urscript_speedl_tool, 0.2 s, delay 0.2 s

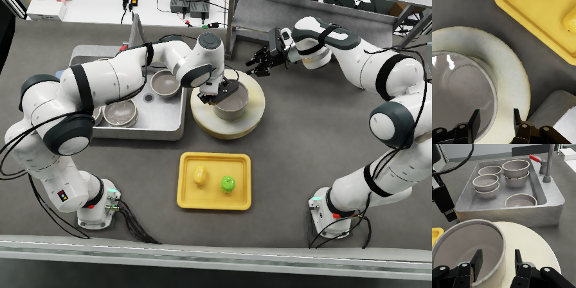R 153 938 701, -82 57 -2, 4 9 100, 46. L 4 973 569, 3 100 1, -80 3 -60, 47. Camera 1220, 1 94 35, 100 -1 0

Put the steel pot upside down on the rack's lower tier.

speedl(in_tool([-0.012, 0.000, 0.122, 0.00, 0.00, 0.00]), a=5) # right
rq_move(124) # right
speedl(in_tool([-0.025, 0.045, -0.033, 0.03, 0.00, -0.06]), a=5) # left
rq_move(122) # left
